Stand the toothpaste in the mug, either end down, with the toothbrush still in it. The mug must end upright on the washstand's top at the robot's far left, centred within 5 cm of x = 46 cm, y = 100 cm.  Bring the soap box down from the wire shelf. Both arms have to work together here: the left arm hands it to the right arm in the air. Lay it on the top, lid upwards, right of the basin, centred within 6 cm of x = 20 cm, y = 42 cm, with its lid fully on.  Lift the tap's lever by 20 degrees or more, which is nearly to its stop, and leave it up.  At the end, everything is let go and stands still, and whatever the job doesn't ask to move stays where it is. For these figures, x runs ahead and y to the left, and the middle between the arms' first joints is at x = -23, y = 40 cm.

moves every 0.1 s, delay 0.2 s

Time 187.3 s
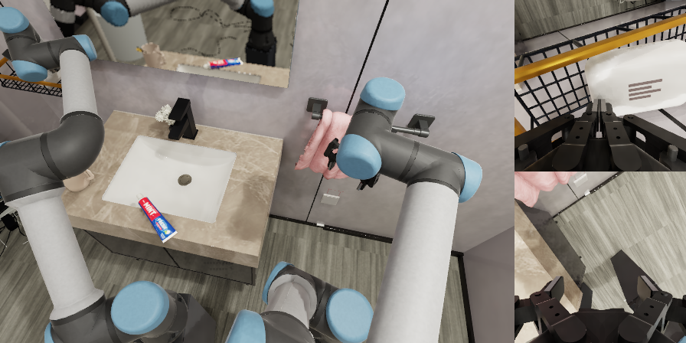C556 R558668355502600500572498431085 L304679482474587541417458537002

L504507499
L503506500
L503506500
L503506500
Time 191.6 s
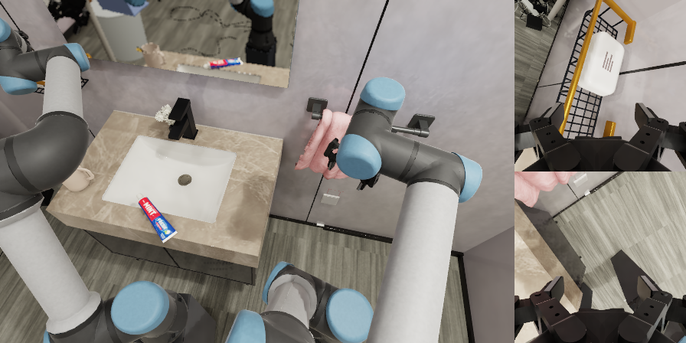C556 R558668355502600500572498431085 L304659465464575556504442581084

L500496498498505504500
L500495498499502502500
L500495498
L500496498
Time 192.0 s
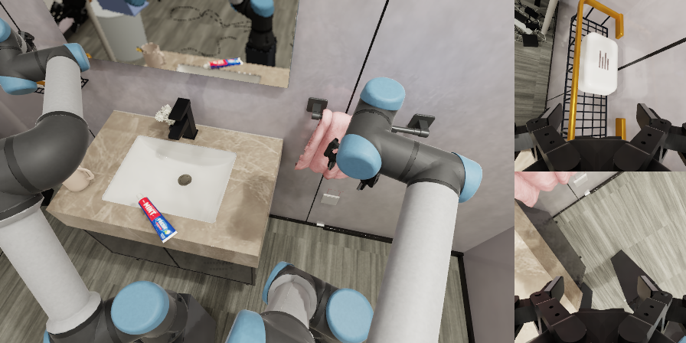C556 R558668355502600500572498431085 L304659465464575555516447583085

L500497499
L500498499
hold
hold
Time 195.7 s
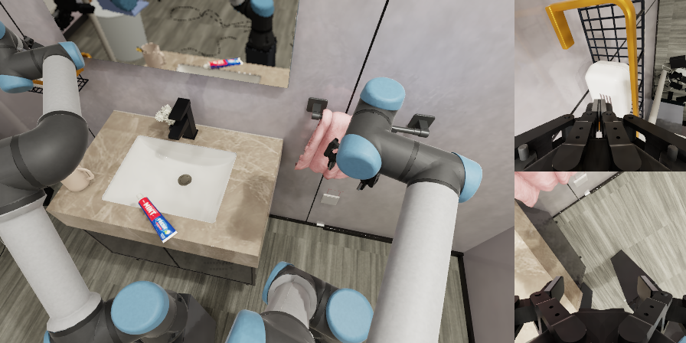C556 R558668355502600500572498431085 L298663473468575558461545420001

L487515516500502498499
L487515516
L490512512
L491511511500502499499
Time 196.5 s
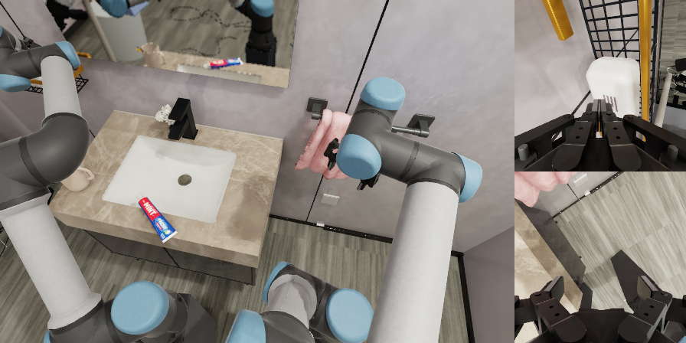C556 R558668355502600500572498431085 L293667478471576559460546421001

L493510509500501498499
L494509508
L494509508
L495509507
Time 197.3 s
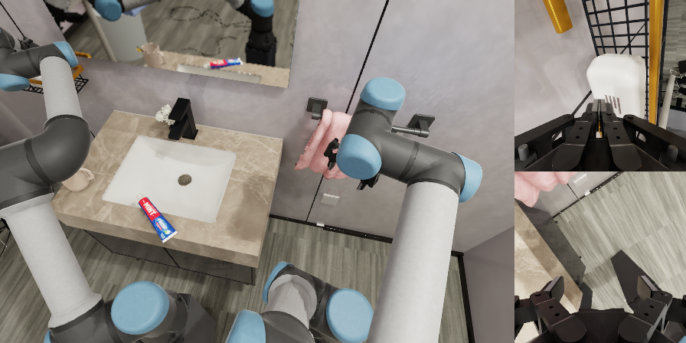C556 R558668355502600500572498431085 L290669482473576559460547421001

L496507505
L497507504
L497507504
L497507504
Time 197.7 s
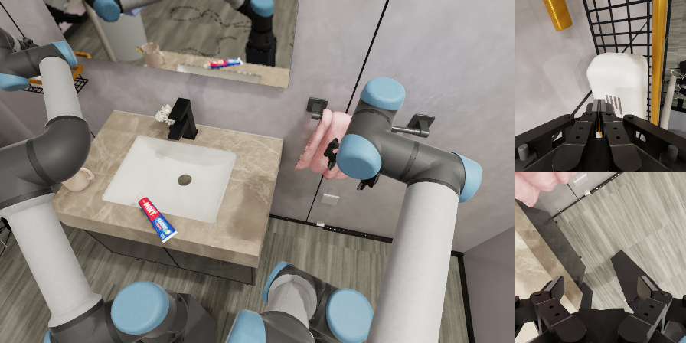C556 R558668355502600500572498431085 L290670483474576560460548422001

L497507504
L497507504499501499499
L497506504
L497506504
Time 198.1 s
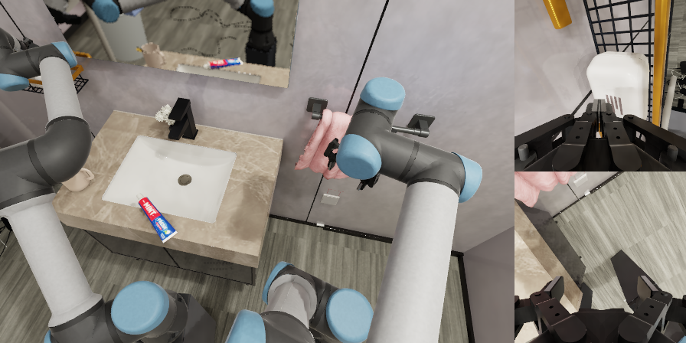C556 R558668355502600500572498431085 L289671483474576560460548422001

L497506504
L497506504
L498506503
L498506503
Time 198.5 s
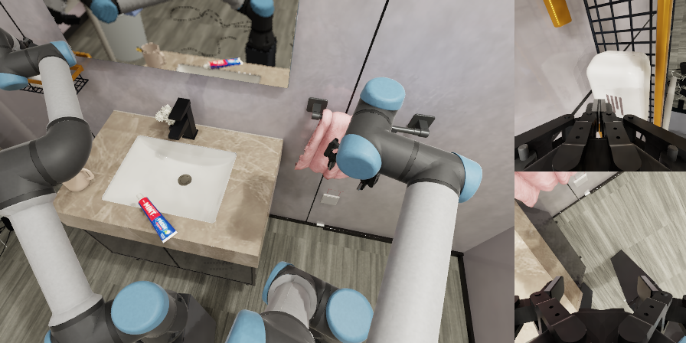C556 R558668355502600500572498431085 L288671484475576559460548422001

L499506502
L499505502
L500505501
L500504501
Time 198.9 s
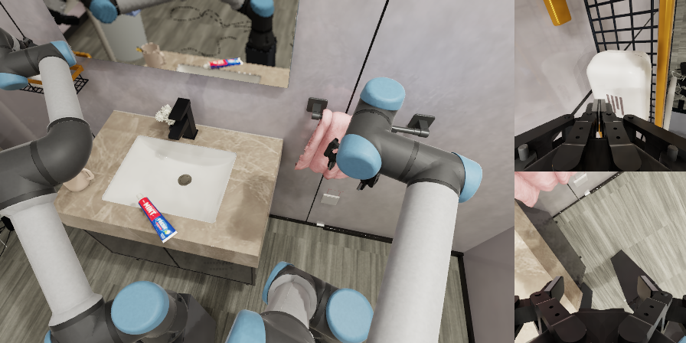C556 R558668355502600500572498431085 L288671484475576559460548422001

L500503501
L500502501
hold
hold
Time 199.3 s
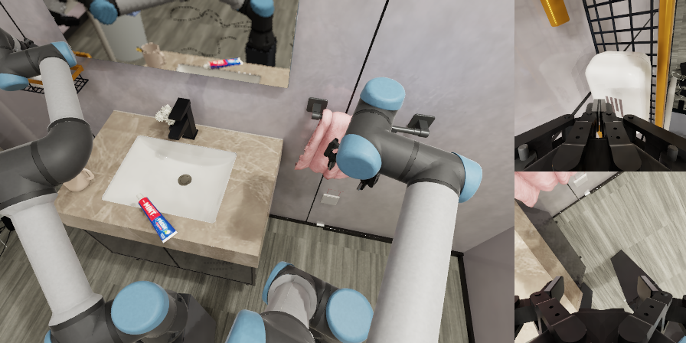C556 R558668355502600500572498431085 L288673485475577559460547422001

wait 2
L497503502
L494508504
L494512504
L495515503
L497516502
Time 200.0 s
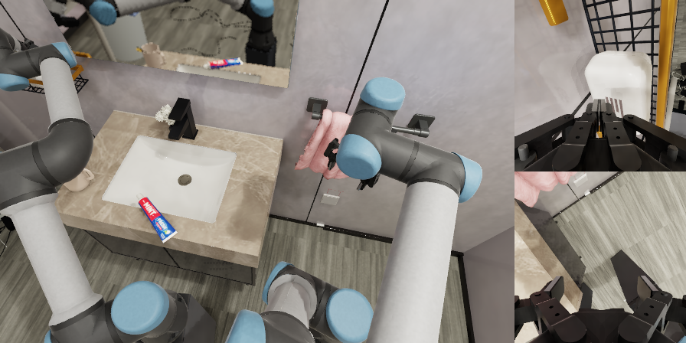C556 R558668355502600500572498431085 L287674485475577559460547422001

L498515501
L499514500
L500512500
L505509498
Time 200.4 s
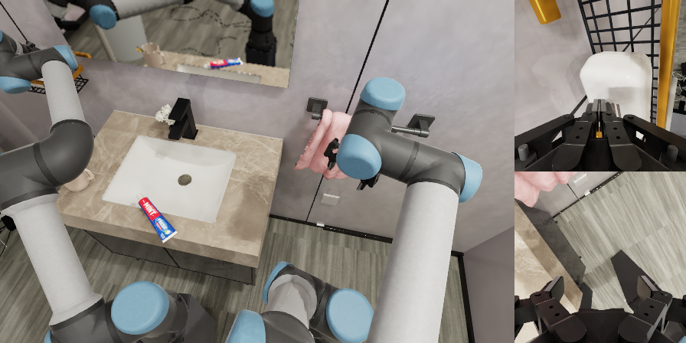C556 R558668355502600500572498431085 L287677486475577559460547422001

L510508497
L515507495
L519507494
L522508494
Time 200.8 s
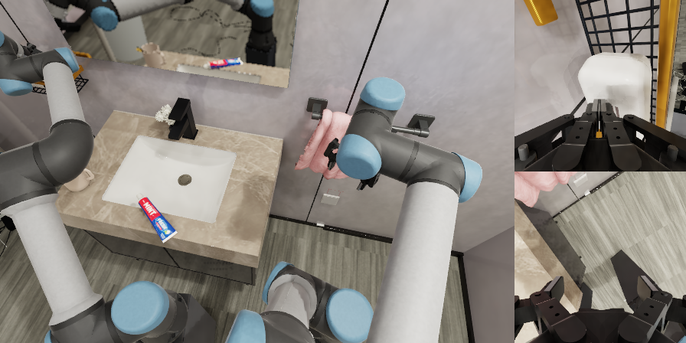C556 R558668355502600500572498431085 L287677485474576560460548422001

L524508495
L525508495
L526507495
L526508495
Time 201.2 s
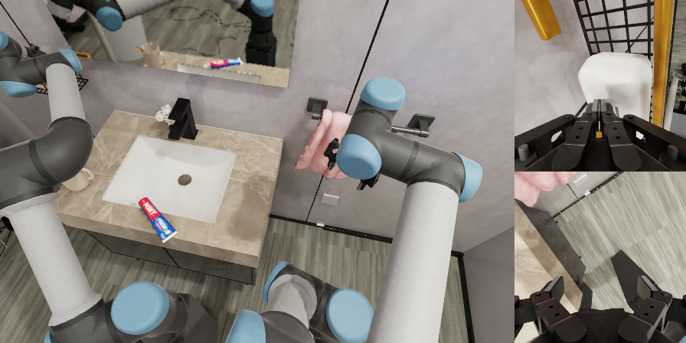C556 R558668355502600500572498431085 L291677484474576560460548422001

L526508495
L526508495
L526508495
L526508495
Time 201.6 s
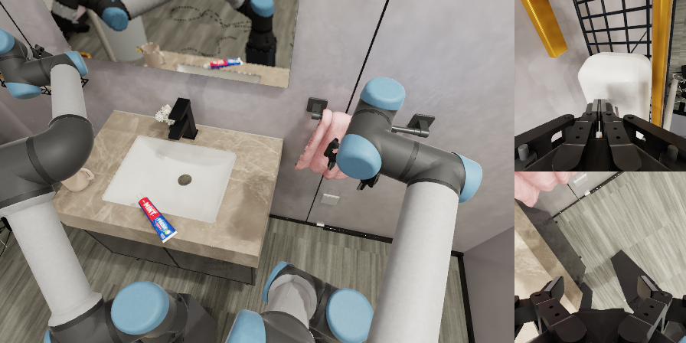C556 R558668355502600500572498431085 L296677483474576560460548422001

L526508495
L521508496
L520508496
L519507496
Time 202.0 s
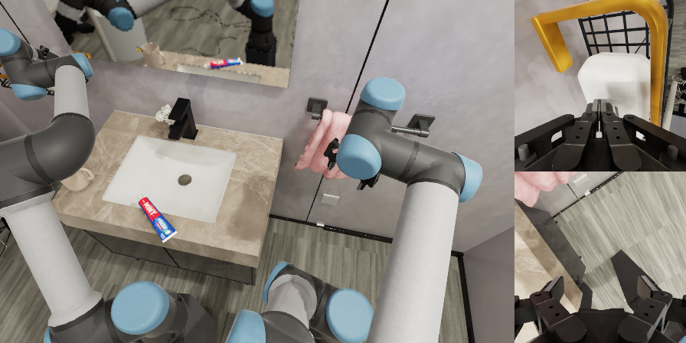C556 R558668355502600500572498431085 L301677481474576560460548422001

L519507497
L518507497
L518507497
L517507497
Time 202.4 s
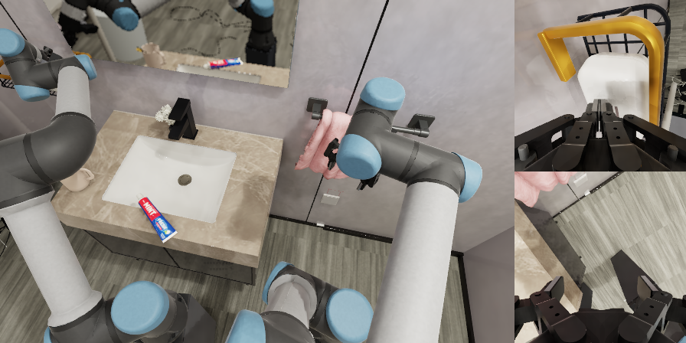C556 R558668355502600500572498431085 L304677480474576560460548422001

L516508497
L515507497
L514507498
L514507498
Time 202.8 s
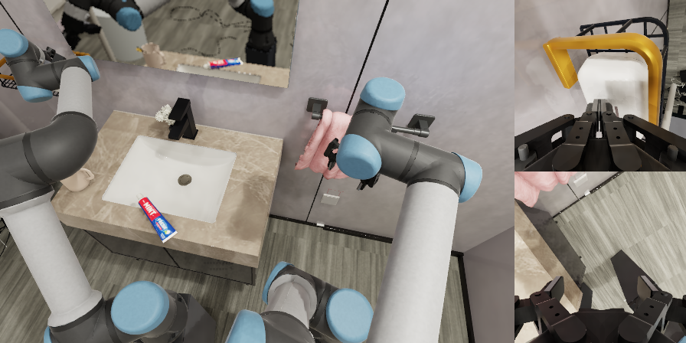C556 R558668355502600500572498431085 L307677479474576560460548422001

L513507498
L512507498
L512507498
L511507499
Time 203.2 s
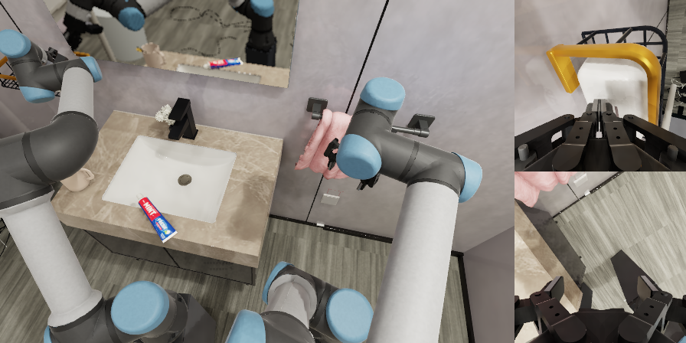C556 R558668355502600500572498431085 L309677479474576560460548422001

L510507499
L510507499
L509507499
L509507499
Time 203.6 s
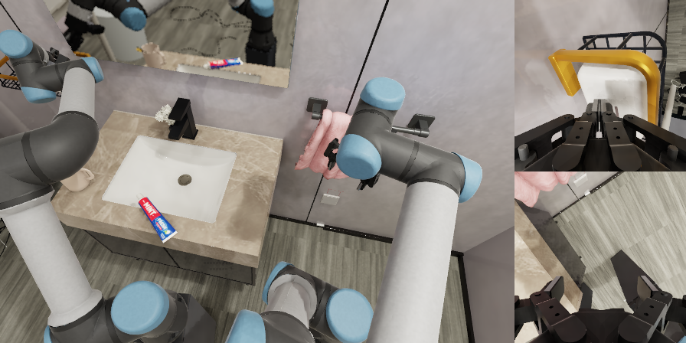C556 R558668355502600500572498431085 L310677479474576560460548422001

L509507499
L509507499
L510507499
L510507499
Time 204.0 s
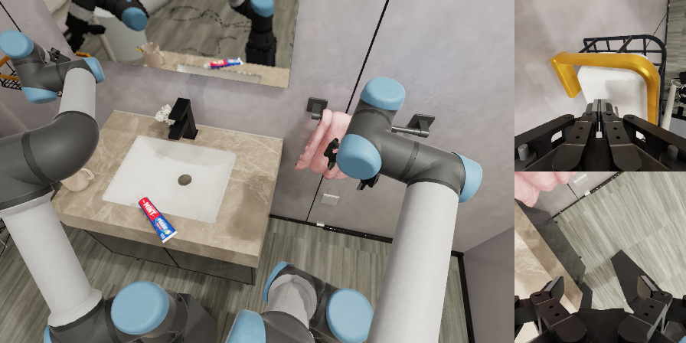C556 R558668355502600500572498431085 L311677478474576560460548422001

L510507498
L510507498
L509507499
L508507499
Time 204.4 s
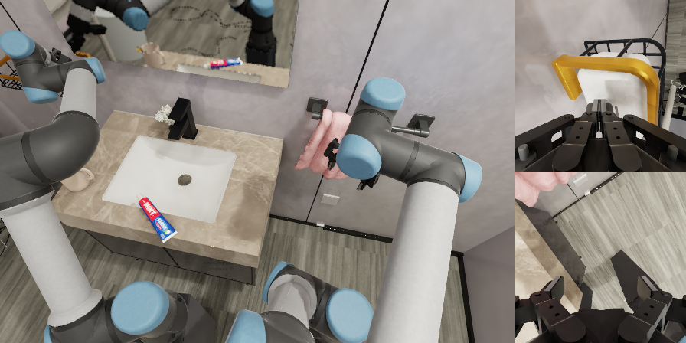C556 R558668355502600500572498431085 L312677478474576560460548422001

L507507499
L506507499
L505507500
L505507500
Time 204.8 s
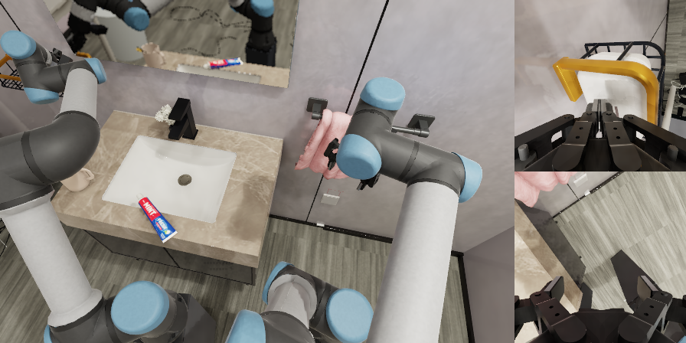C556 R558668355502600500572498431085 L313677478474576560460548422001

L505507500
L505507500
L505507500
L502490500499501499540
L500472500499501499540
L494471498499501499540
L489472496499501500540
L484477494500500500540
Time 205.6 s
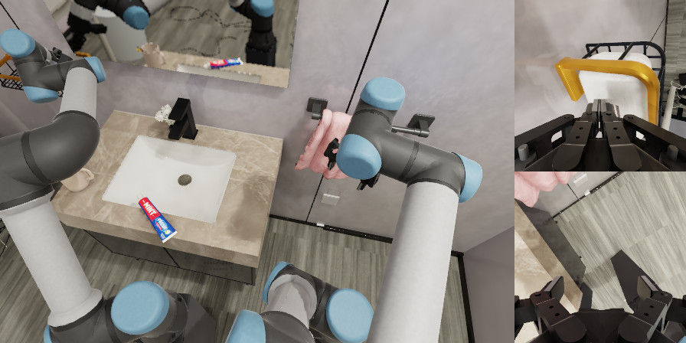C556 R558668355502600500572498431085 L313675478475576559460548422012

L481482492500500500540
L479486492500500500540
L478489491500500500540
L478490491500500500536
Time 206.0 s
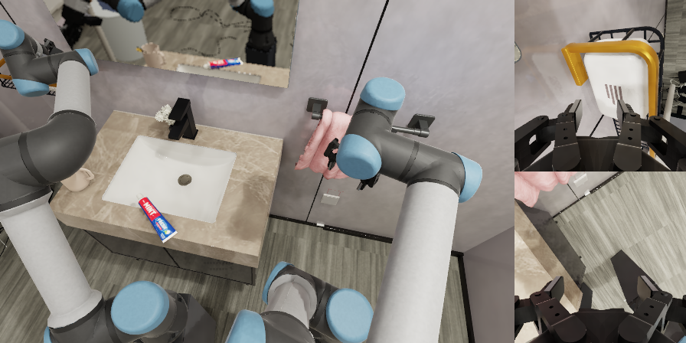C556 R558668355502600500572498431085 L308669477475577559459547422056

L483493493500500500523
L483498494500500499508
L482503496
L485504497500500498500
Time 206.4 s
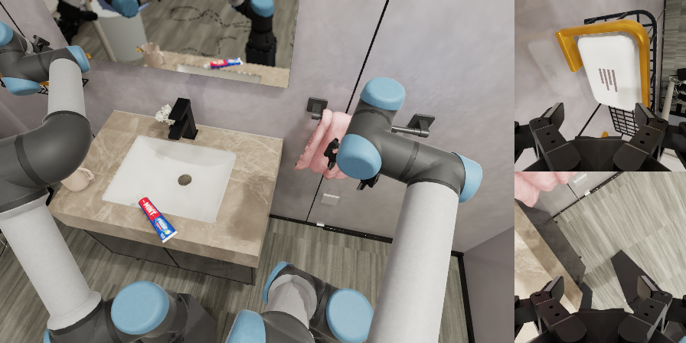C556 R558668355502600500572498431085 L304668475475577559459548422084

L484506498500500497500
L483507498499500497500
L486506498
L484508498499500497500
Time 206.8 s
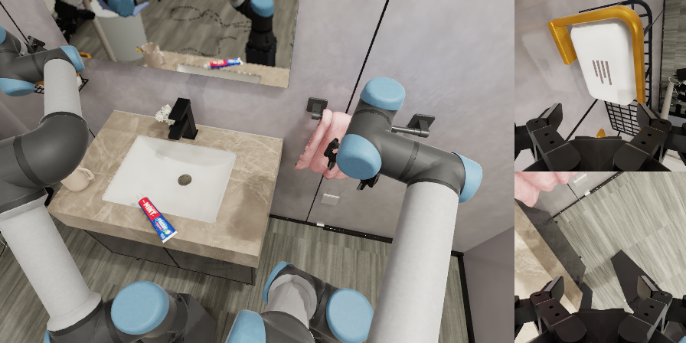C556 R558668355502600500572498431085 L300669475477577559460548422085

L483508498499500497500
L485507498
L484508498500500497500
L483509498500500496500
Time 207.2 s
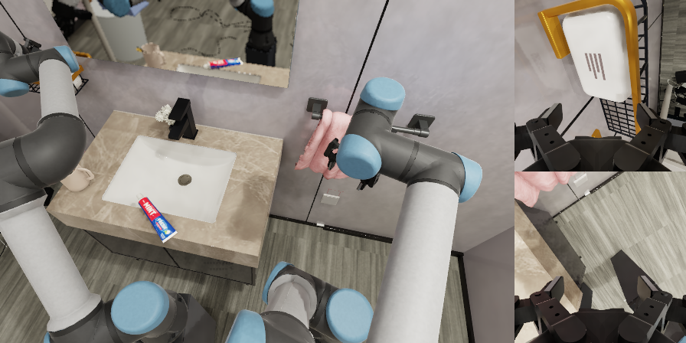C556 R558668355502600500572498431085 L296671474479578559462548421085

L486508498500500497500
L485509499499500497500
L484510499499500496500
L487509499499500497500
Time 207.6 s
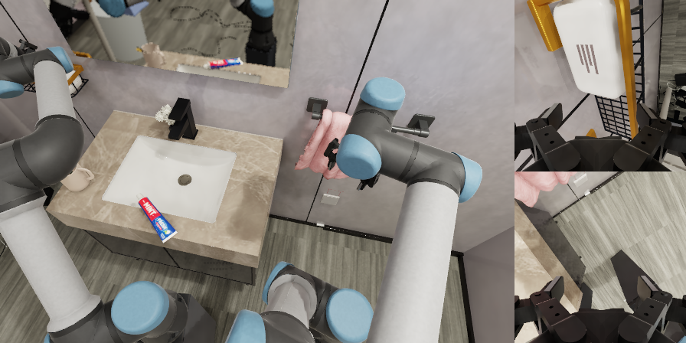C556 R558668355502600500572498431085 L293672474481579559463549421085

L487510500499500497500
L487510500499500497500
L488510500499500497500
L488511501499500497500
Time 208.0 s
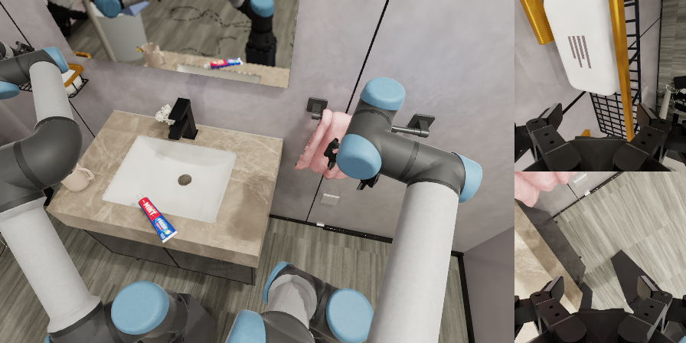C556 R558668355502600500572498431085 L289675474483580558464550421085

L489511501500500497500
L490511501500500497500
L491510501500500497500
L491509501
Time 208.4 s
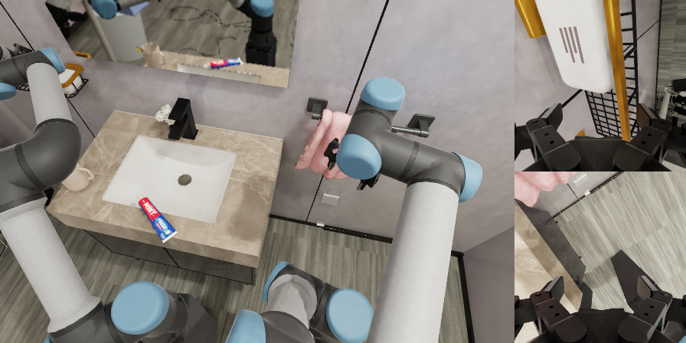C556 R558668355502600500572498431085 L286677475485580558465550421085

L492508501499500497500
L493507501
L493507500
L494506500
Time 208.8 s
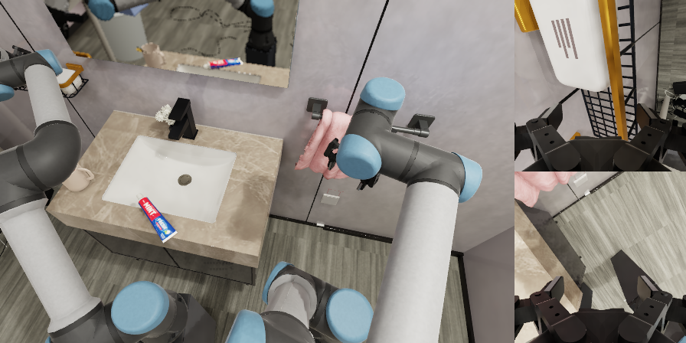C556 R558668355502600500572498431085 L285679475487581557466551421085

L495506500500500498500
L496505500
L496504500
L496504500
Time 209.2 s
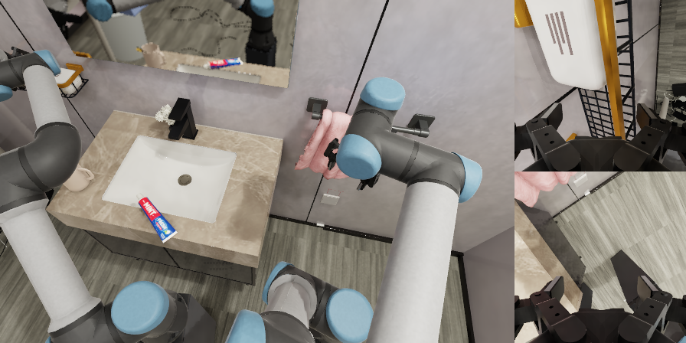C556 R558668355502600500572498431085 L283681475488581557467551420085

L496504500
L497504500500500499500
L497504500
L497503500499500499500
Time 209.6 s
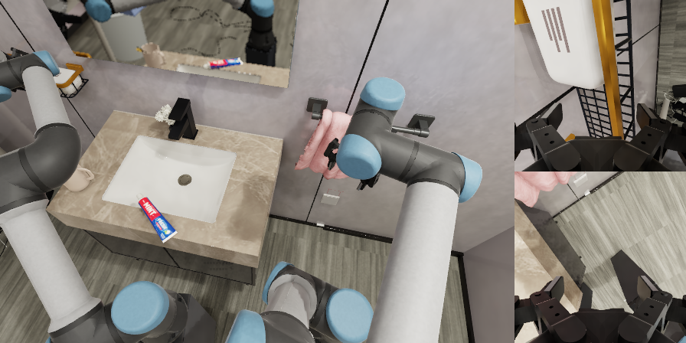C556 R558668355502600500572498431085 L283682475488581557467551421085

L497503500
L497503500499500499500
L497503500
L497503500
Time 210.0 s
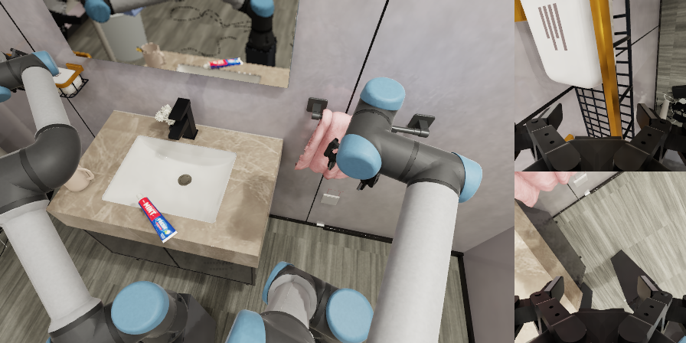C556 R558668355502600500572498431085 L282682475489582557468551420085

L497504500500500498500
L497504500
L497503500
L498502500
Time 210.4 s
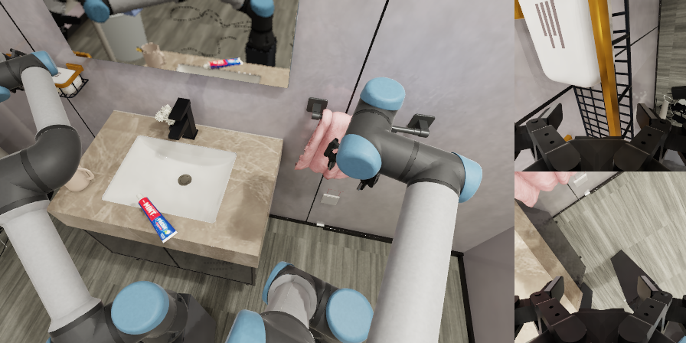C556 R558668355502600500572498431085 L281683475490582556468551420085

hold
hold
hold
hold
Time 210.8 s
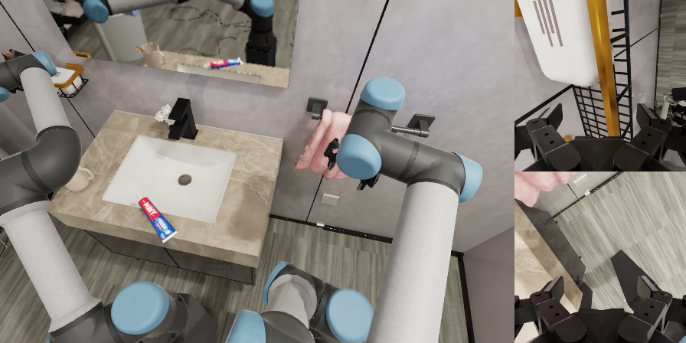C556 R558668355502600500572498431085 L281683475490582557468551420085

L500506500499499498500
L501512500499500496500
L501511500499500496500
L502514500499500495500
L502515499499500495500
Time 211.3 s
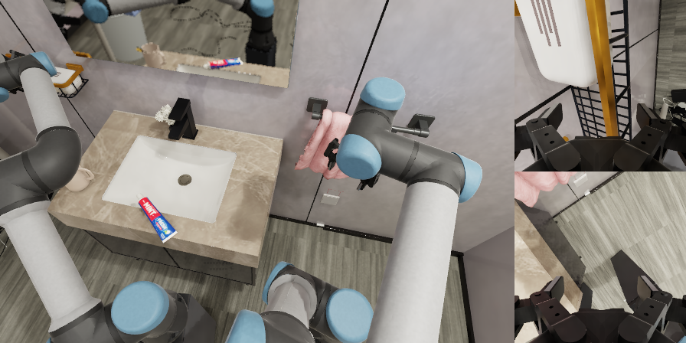C556 R558668355502600500572498431085 L281685475492583556470551420085

L502514499499500496500
L503514499500500495500
L503514500500500495500
L503514500500500495500
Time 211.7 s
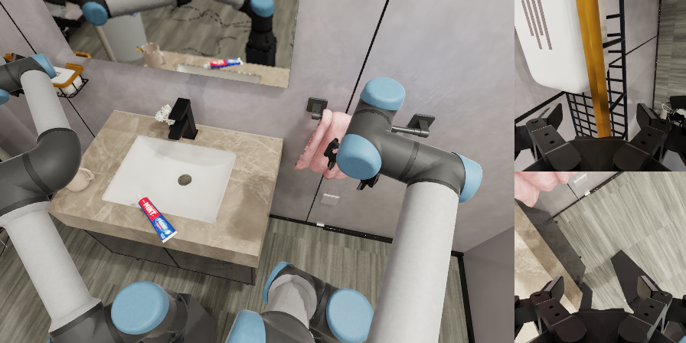C556 R558668355502600500572498431085 L281688475495583555472552419085

L503513500500500496500
L502511500500500496500
L502510500500500497500
L502510499499500497500
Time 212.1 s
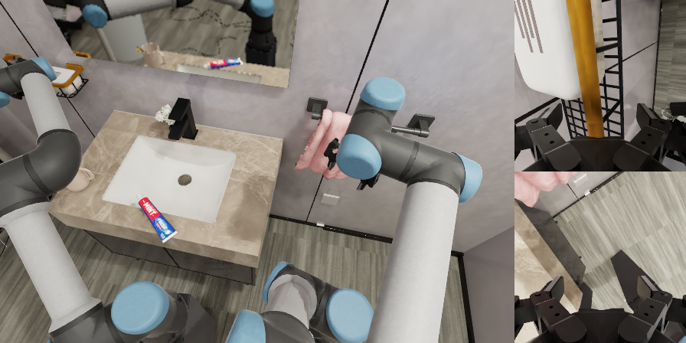C556 R558668355502600500572498431085 L282691475498583555474553419085

L502510499
L502508499
L502507500500500498500
L502507500
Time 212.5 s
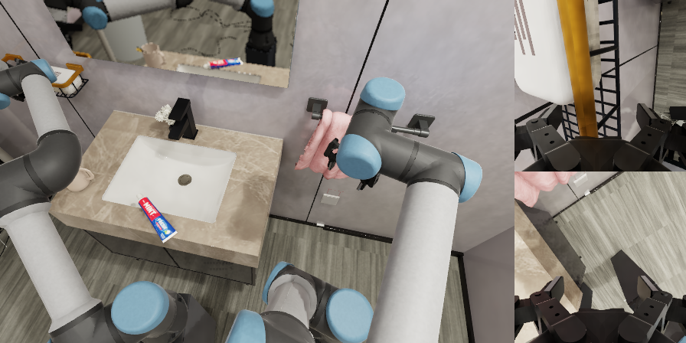C556 R558668355502600500572498431085 L282693475500584555475553419085

L502507500500500498500
L502508500
L502507500500500498500
L503506500
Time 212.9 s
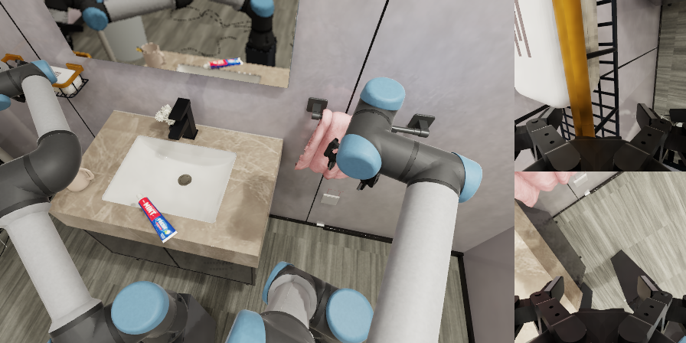C556 R558668355502600500572498431085 L283694475501583555476554419085

L503505500
L504504500500500498500
L504504499
L505504499
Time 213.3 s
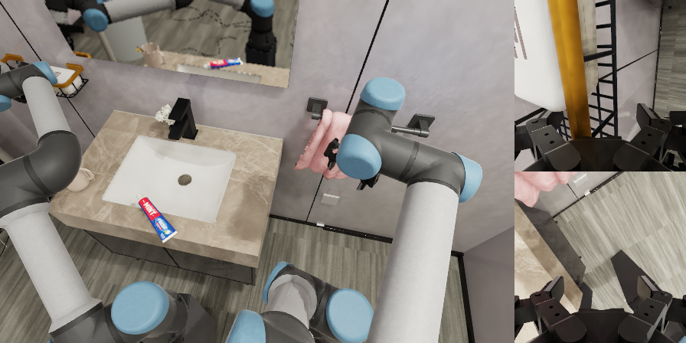C556 R558668355502600500572498431085 L283695475502583555476554419085

L506504499
L506504500
L506503500499501498500
L507503501
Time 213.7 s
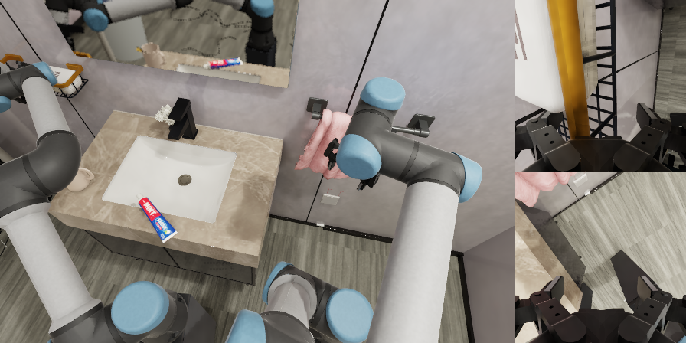C556 R558668355502600500572498431085 L284695475503583556477555419085

L508503501
L508503501
L507503501
L507503502
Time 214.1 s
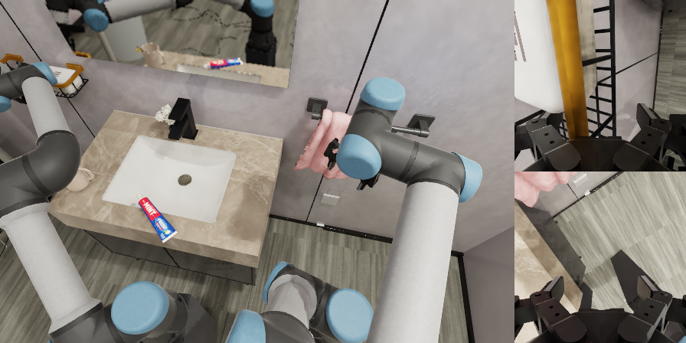C556 R558668355502600500572498431085 L284696475504583555477555419085

L506502502
L506502502
L506502502
L506502502
